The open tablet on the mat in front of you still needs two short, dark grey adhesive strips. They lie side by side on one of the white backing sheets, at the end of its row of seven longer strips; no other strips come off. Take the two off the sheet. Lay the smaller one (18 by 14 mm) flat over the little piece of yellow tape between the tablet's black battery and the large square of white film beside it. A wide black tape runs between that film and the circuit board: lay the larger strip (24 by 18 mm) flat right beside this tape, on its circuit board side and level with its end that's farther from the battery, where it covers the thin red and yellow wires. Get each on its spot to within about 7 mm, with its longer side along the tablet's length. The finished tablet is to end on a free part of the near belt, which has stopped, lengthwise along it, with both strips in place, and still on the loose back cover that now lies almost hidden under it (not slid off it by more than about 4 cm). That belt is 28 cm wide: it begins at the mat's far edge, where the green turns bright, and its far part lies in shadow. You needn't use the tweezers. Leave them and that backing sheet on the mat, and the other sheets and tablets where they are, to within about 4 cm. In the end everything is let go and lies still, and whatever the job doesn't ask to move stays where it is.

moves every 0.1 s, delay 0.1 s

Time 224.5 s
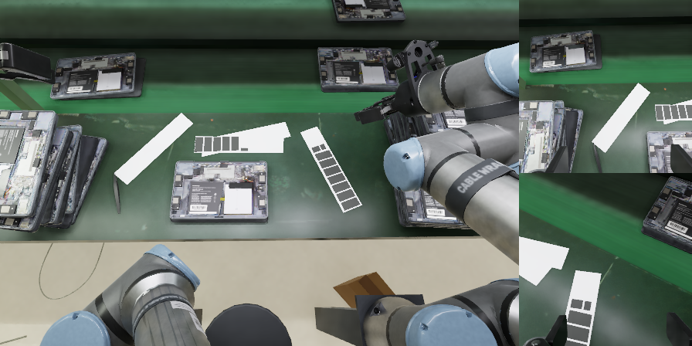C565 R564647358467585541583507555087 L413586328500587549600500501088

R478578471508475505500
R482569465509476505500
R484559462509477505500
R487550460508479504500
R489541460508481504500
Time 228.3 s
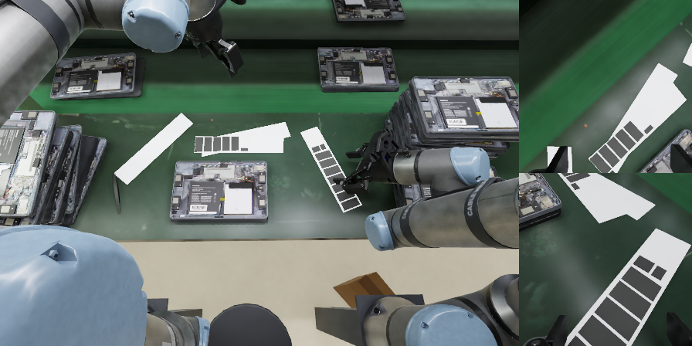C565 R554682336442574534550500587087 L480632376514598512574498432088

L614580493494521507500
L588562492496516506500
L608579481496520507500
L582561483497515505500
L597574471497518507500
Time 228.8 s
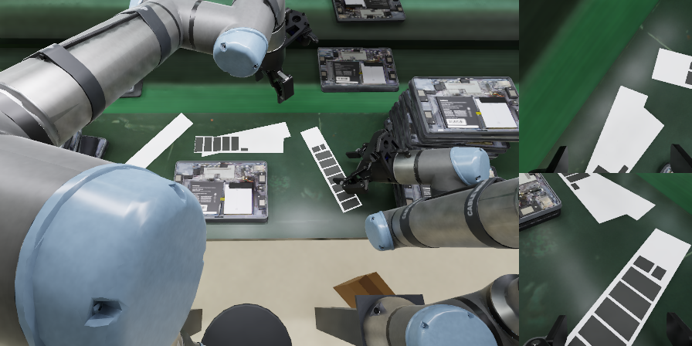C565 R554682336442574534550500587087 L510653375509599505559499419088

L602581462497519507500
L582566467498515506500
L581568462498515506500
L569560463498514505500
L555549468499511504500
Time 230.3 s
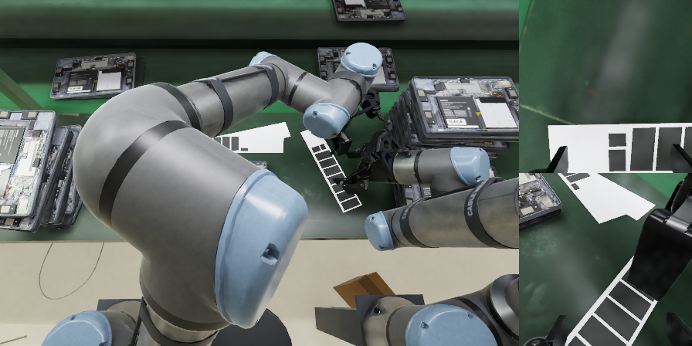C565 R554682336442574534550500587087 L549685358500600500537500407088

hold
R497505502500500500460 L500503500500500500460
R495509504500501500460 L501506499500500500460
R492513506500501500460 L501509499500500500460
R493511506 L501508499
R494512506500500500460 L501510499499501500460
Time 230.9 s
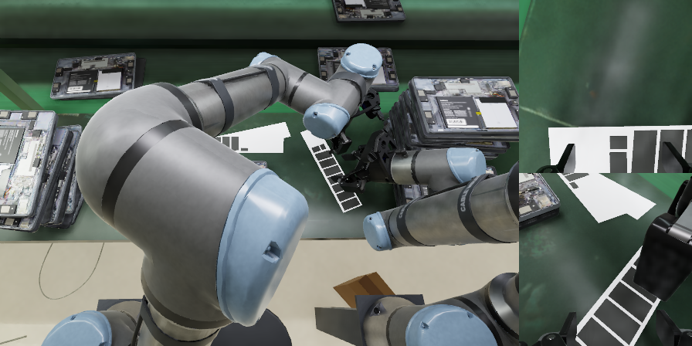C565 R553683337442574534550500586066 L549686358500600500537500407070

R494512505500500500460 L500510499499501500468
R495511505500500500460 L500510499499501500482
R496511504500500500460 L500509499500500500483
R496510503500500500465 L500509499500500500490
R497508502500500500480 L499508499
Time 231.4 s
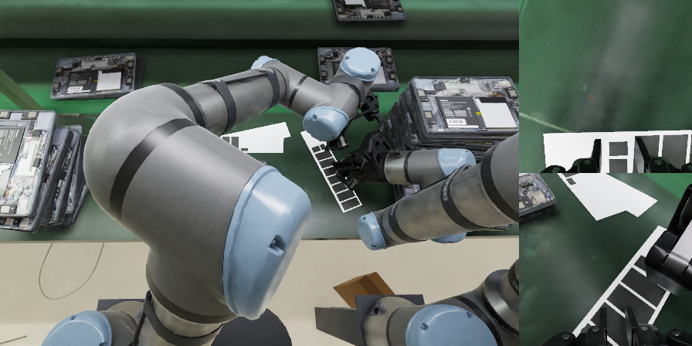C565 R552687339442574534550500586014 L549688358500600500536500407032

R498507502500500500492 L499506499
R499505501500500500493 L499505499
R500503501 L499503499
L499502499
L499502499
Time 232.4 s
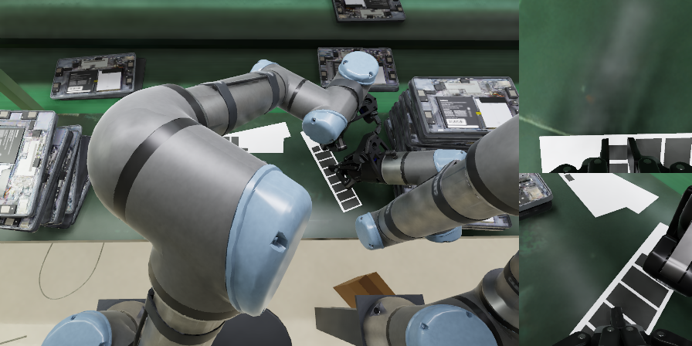C565 R551689339442574534550500586000 L549690358500600500536500407018

L500500499500500500485
L500500499500500500485
L500499499499500500485
hold
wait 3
L500497500
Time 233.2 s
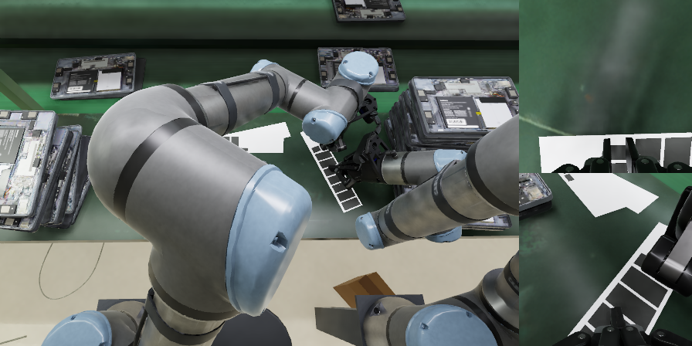C565 R551689339442574534550500586000 L549690358500600500536500407016

L500495501
L500494501
L500492501
L501490501
L501489502
L501489502
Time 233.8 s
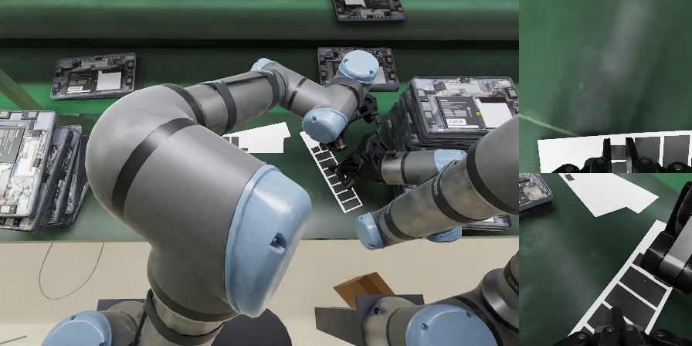C565 R551689339442574534550500586000 L549689358500600499536499407016

L501490502
L501491502
L501491502
L501492502
L501492502
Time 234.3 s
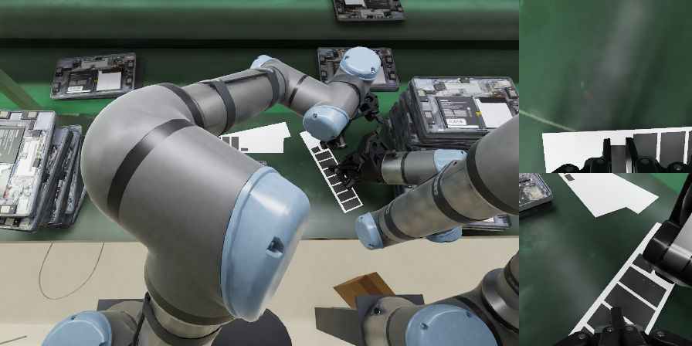C565 R551689339442574534550500586000 L549688357500600499536499407016

L501492502
L501492502
L501492502
L501492502
L501492502
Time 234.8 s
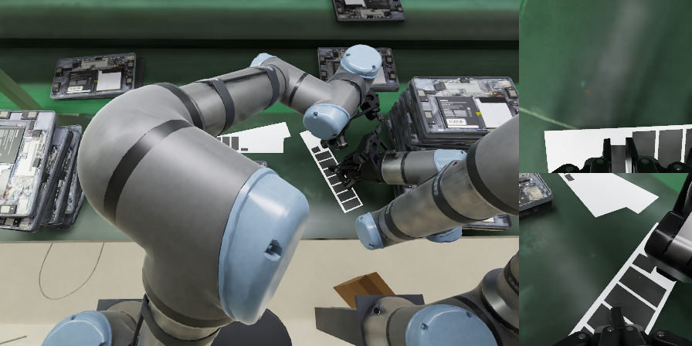C565 R551689339442574534550500586000 L549686357500600499536499407016

L501492502
L501492502
L501493502
L501494502
L501495502
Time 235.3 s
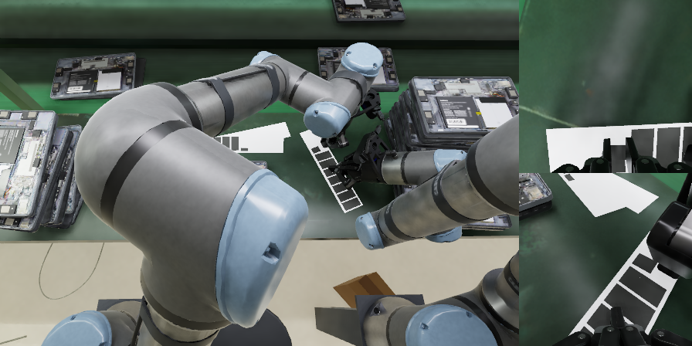C565 R551689339442574534550500586000 L549685357500600499536499407016

L501495502
L501496502
L501497502
L500498501
hold
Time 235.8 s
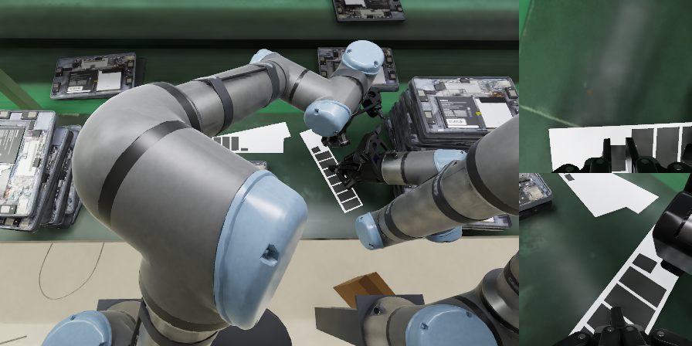C565 R551689339442574534550500586000 L549684358500600499536499407016

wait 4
L496500499500498500490
L483496497500493500490
L464491493500486500490
L441485488500477500490
L419481480500468500490
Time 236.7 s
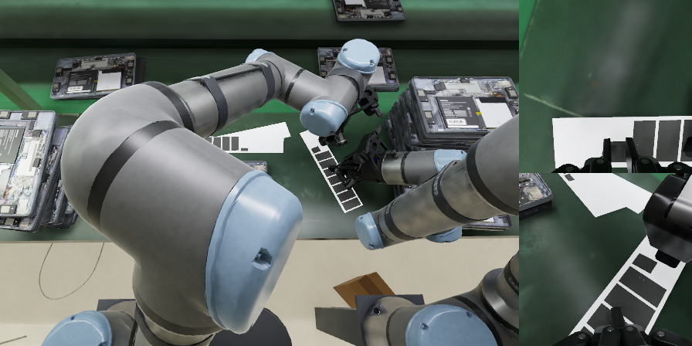C565 R551689339442574534550500586000 L545683357500600499541499409016

L401479469500460500490
L388480457500453500490
L381484444500448500490
L408490453500459500490
L409495445500458500490
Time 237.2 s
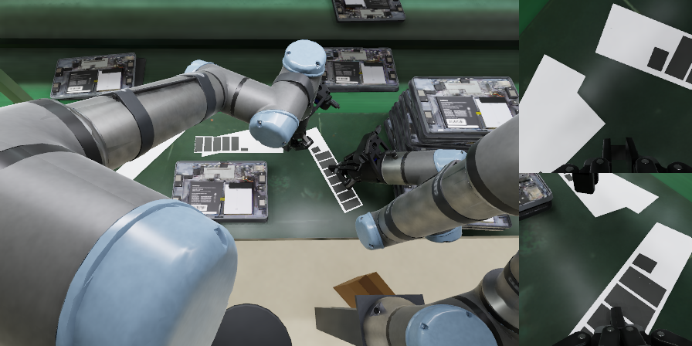C565 R551689339442574534550500586000 L516676348500600500574500433016

L412500437500457501490
L412504428500455501490
L415509423500455501490
L425512425500458500490
L440513434500464500490
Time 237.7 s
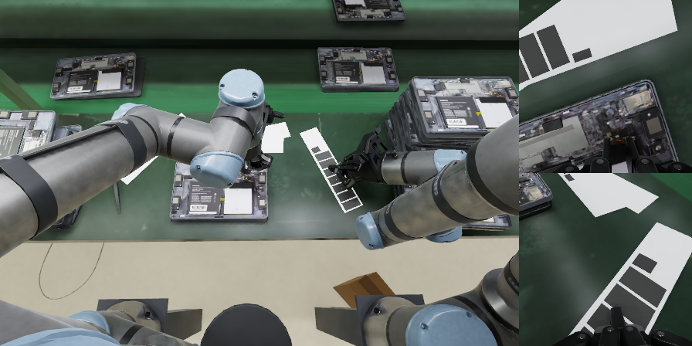C565 R551689339442574534550500586000 L489676329500600500596500472016

L457512450500473500490
L473509467500482500490
L485506480500490500490
L493503490500494500490
L497502495
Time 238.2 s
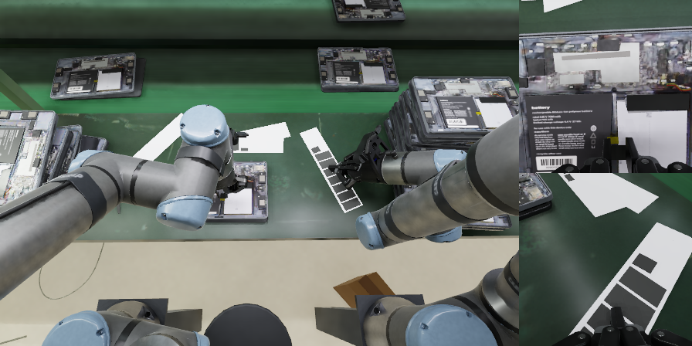C565 R551689339442574534550500586000 L477679315500600500600500499016

L499501498
hold
hold
hold
hold
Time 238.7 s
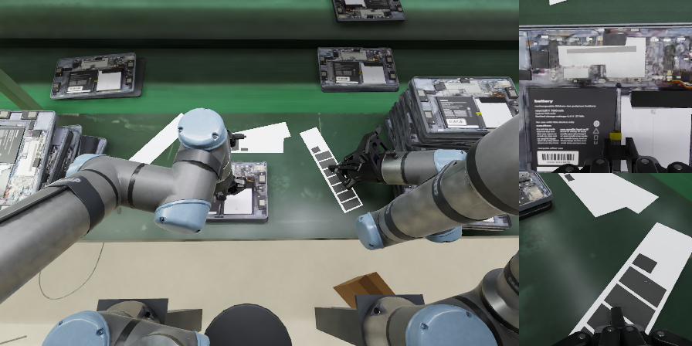C565 R551689339442574534550500586000 L476679314500600500600500501016

hold
L499504502
L499508503
L499510504
L499512503
L500512502
L500510501
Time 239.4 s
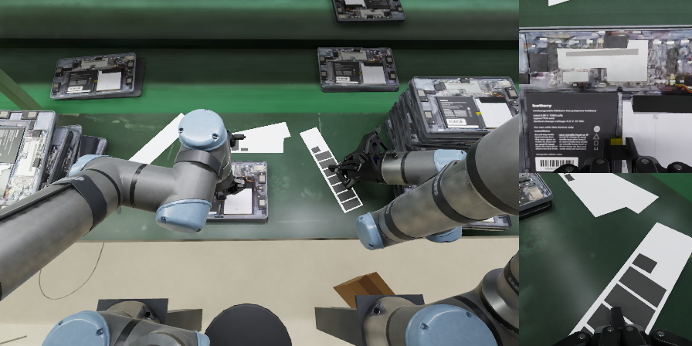C565 R551689339442574534550500586000 L476681315500600500600500501016

L500509500
L500509500
L500507499
L500506499
L500504499
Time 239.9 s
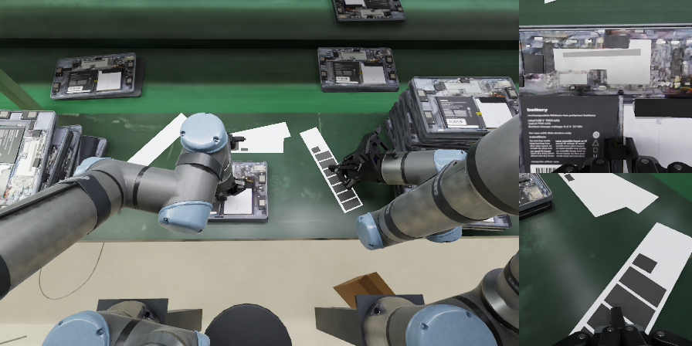C565 R551689339442574534550500586000 L476684315500600500600500501016

L500502500
L500501500500500500514
L500501500500500500514
L500500500500500500514
L500500500500500500514
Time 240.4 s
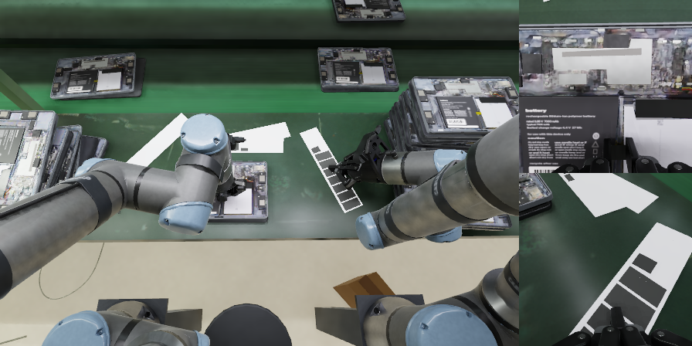C565 R551689339442574534550500586000 L476684315500600500600500501018

L500497500500500500511
L500493500
L500487500
L500482500
L500481501
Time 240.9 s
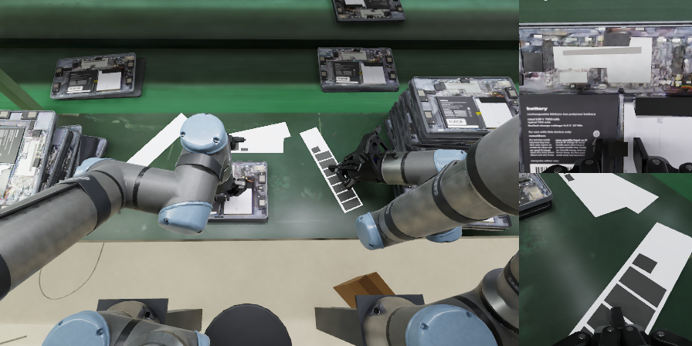C565 R551689339442574534550500586000 L476683315500600500600500501030

L500485501
L500489501
L500493501
L500496501
L500497501
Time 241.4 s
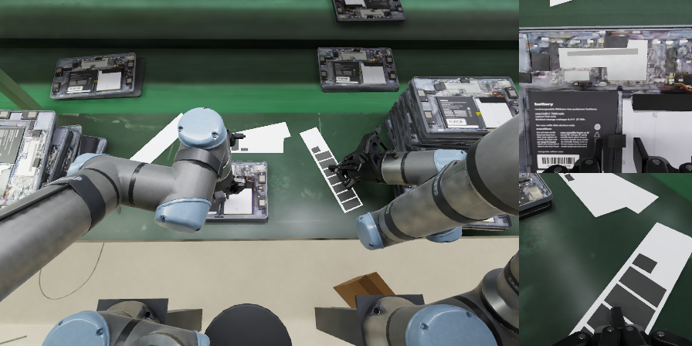C565 R551689339442574534550500586000 L476680315500600500600500501030

L500498501
L500498501
hold
hold
hold
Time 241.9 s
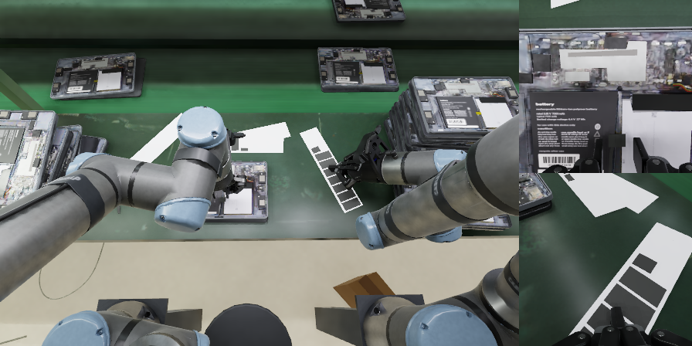C565 R551689339442574534550500586000 L476679315500600500600500501030

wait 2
L503500504500503500500
L512497515500509500500
L527494532500519500500
L545492549500530500500
L566492565500541500500
L586494576500551500500
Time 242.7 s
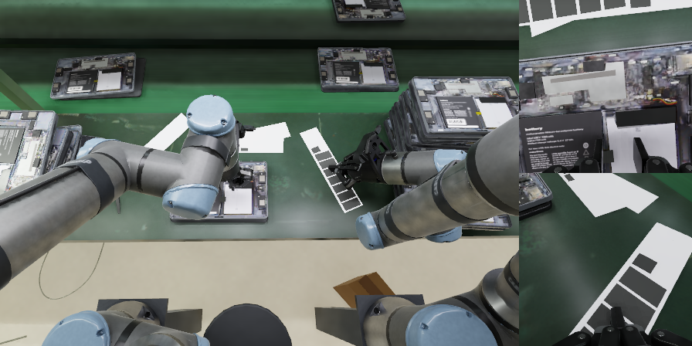C565 R551689339442574534550500586000 L481677322500600500599500488030

L604500580500557500500
L585502562500546500500
L595509558500548500500
L601515551499549501500
L610521547499551501500
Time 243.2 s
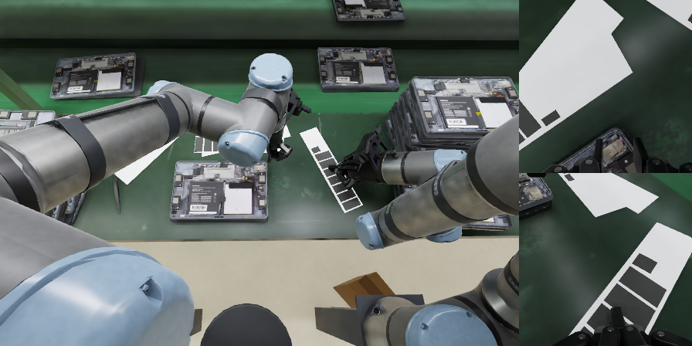C565 R551689339442574534550500586000 L504676342500600500583500444030

L611524539500550501500
L600525530500544500500
L578522519500534500500
L552516511500522500500
L531511505500513500500
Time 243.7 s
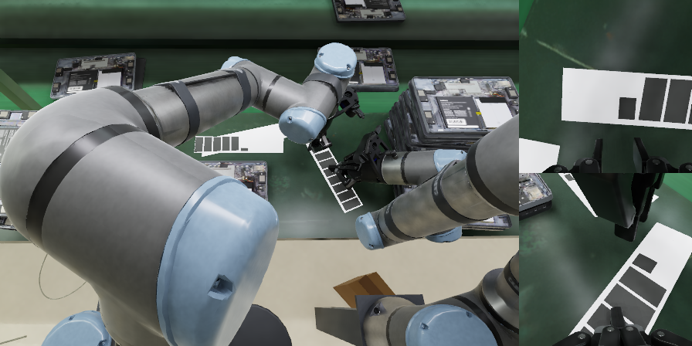C565 R551689339442574534550500586000 L537683355500600500544500410030

L516507501500507500500
L508504500499503500500
L504503499
L502502499
L501502499
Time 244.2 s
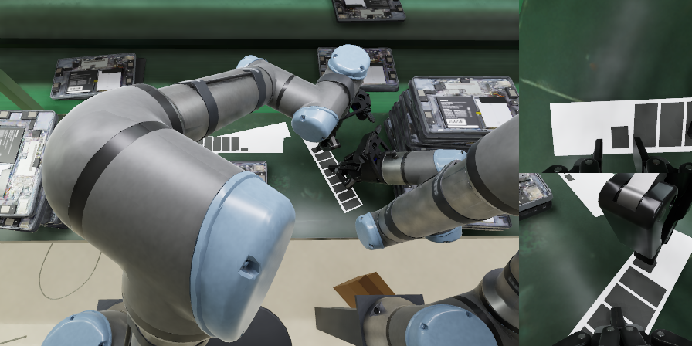C565 R551689339442574534550500586000 L543684356500600500537500407030

hold
hold
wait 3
L499504499
L499508498
L499509497
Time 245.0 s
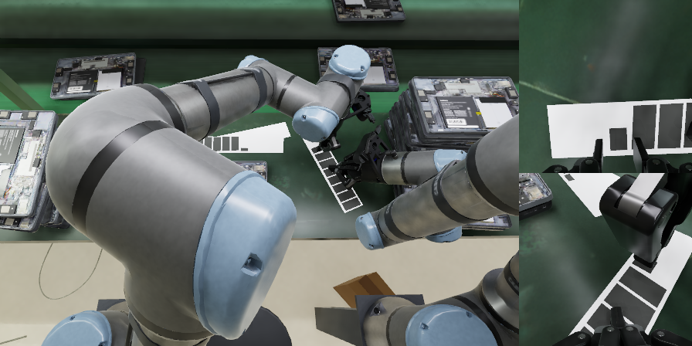C565 R551689339442574534550500586000 L543685356500600499536499407030

L499512498
L500513498
L500511499
L500510499
L500509500
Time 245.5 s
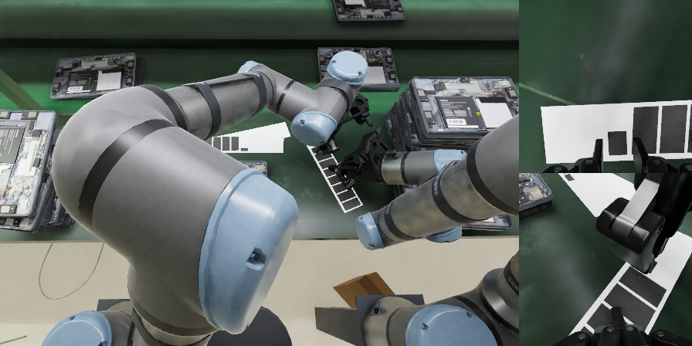C565 R551689339442574534550500586000 L543688355500600499537499407030

L500507500
L500505500
L500504500
L500502499
hold
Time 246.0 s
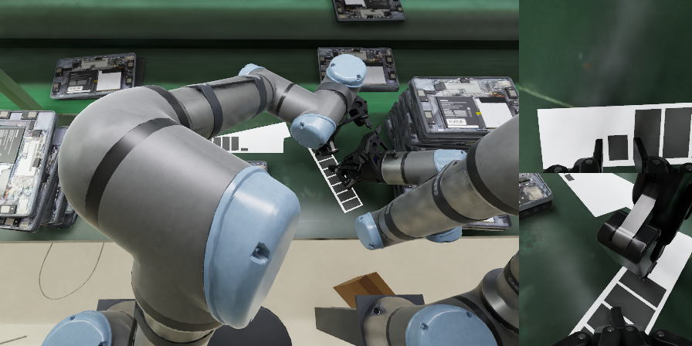C565 R551689339442574534550500586000 L543690355500600499537499407030

hold
L500500500501500500471
L500500500501500500471
L500500500500500500471
hold
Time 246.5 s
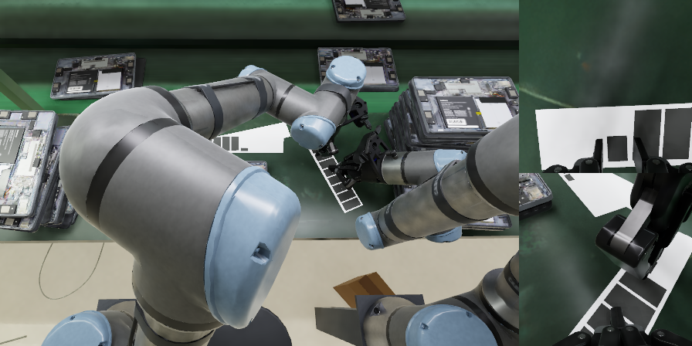C565 R551689339442574534550500586000 L543690355500600500537500407030

L499500500500500500481
L499499500500500500484
L499499500500500500484
L499499500500500500484
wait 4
L500497501
L500494501
L500488501
L501482501
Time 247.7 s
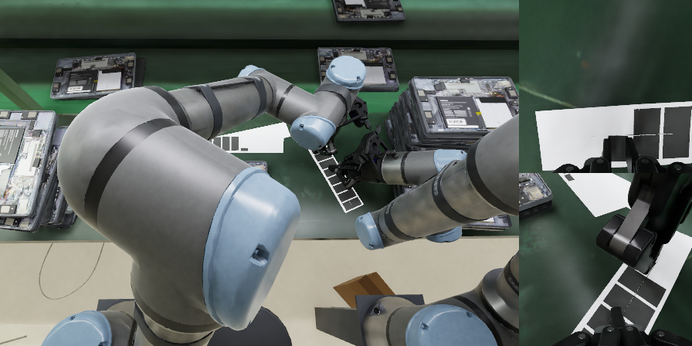C565 R551689339442574534550500586000 L542690355500600500537500407016

L501478501
L501479502
L501484502
L501489502
L502494502
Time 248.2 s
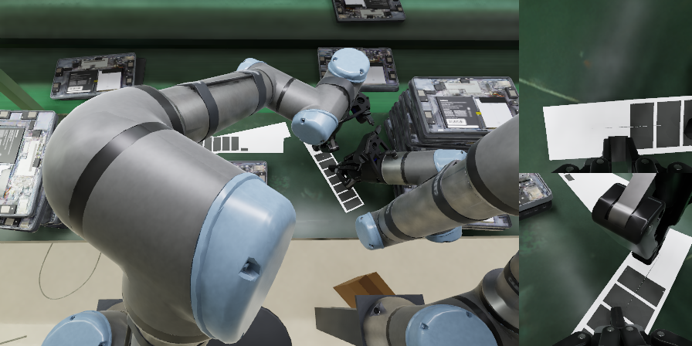C565 R551689339442574534550500586000 L542685355500600500537500407016

L502496501
L502498501
hold
hold
hold
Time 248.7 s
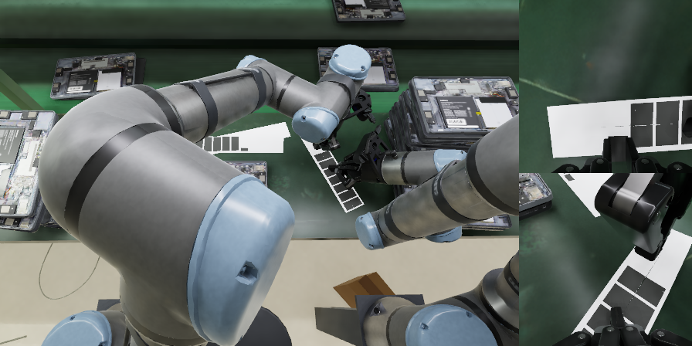C565 R551689339442574534550500586000 L543684355500600500537500407016

hold
L494499498500502500490
L477496494500505500490
L452492486500509501490
L425488476500514501490
L403487463500518501490
L389488450500522500490
L386492439499523500490
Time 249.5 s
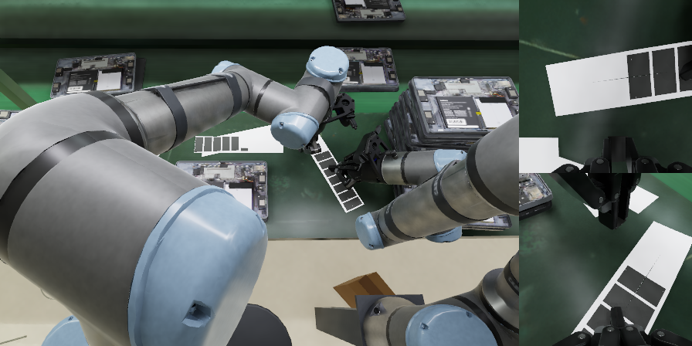C565 R551689339442574534550500586000 L528681350500600500526500404016

L412496450499518500490
L421500447499517500490
L434502450500515500490
L447503457500513500490
L463503469500509500490
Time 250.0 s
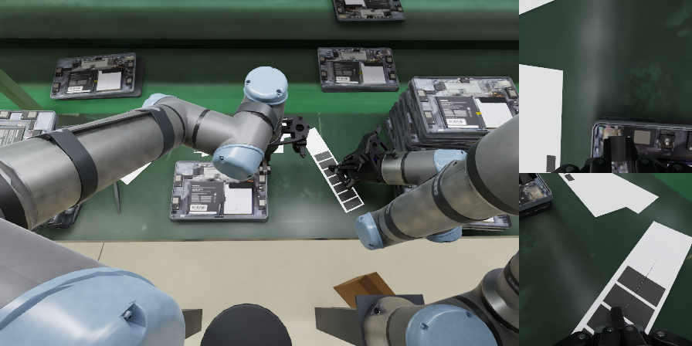C565 R551689339442574534550500586000 L502679336500600500508500400016

L477503480500505500490
L487502489
L493502494
L496501497
L497501498
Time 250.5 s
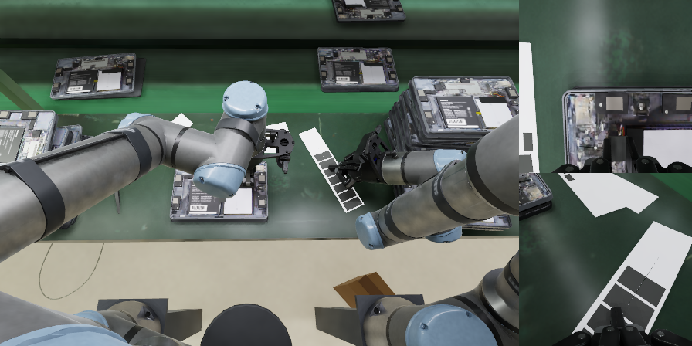C565 R551689339442574534550500586000 L493679329500600500501500400016

L498501499
hold
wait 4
R500498500 L500504500
R500496500 L500509500
R500495500 L500512500
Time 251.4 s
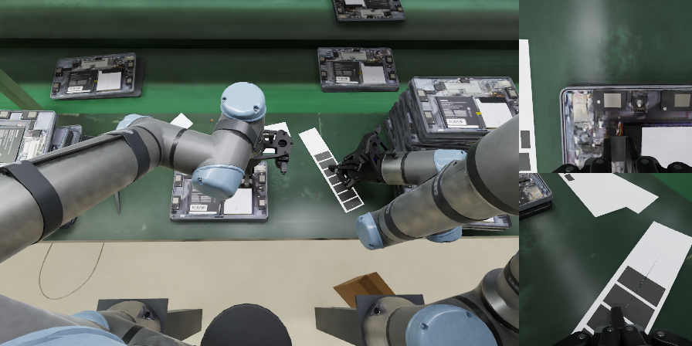C565 R551689339442574534550500586000 L493680329500600500501500400016

R500494500 L500514500
R500491499 L500513500
R501489499 L500511500
R501488498 L500509500
R502487498 L500507499
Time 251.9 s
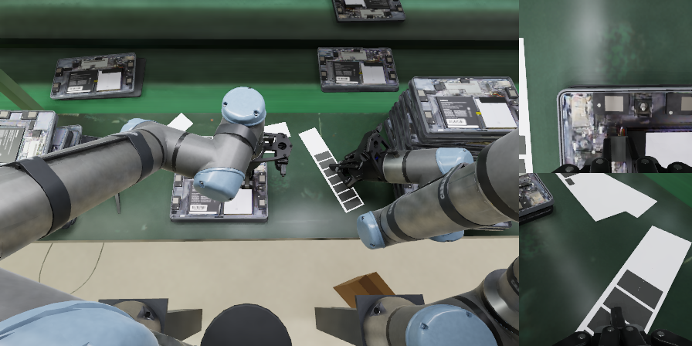C565 R551686339442574534550500586000 L493683329500600500501500400016

R502486498 L500505499
R502486498 L500503499
R502485499 L500502499500500500514
R502486499 L500501500500500500514
R502489499 L500501500500500500514
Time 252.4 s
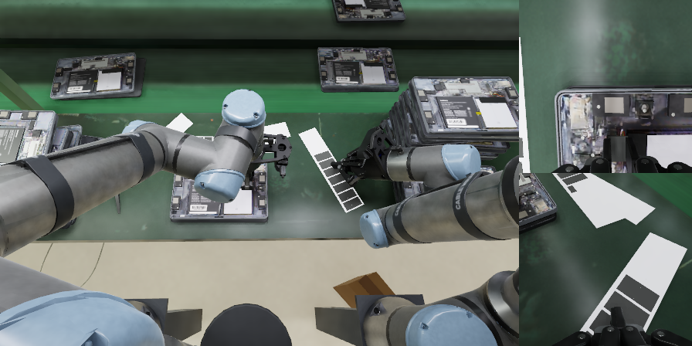C565 R551682339442574534550500586000 L493684329500600500501500400016

R502489499 L500500500499500500514
R502490499 L500500500499500500511
R502490499
R501493499 L500497501
R501495500 L500495501
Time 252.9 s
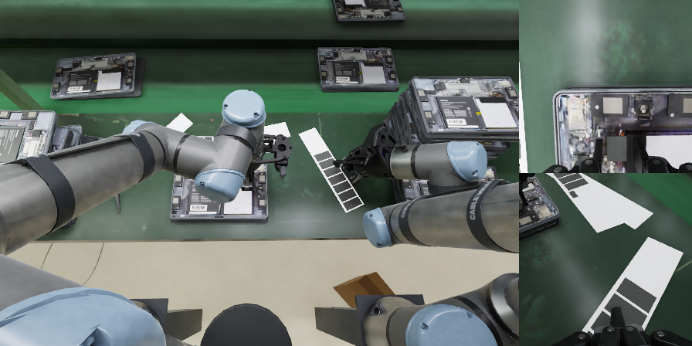C565 R552679338442574534550500586000 L493685328500600500501500400030

R501497500 L500493501
L500493501
L500492501501500500540
L500493500501500500540
L500493500501500500540
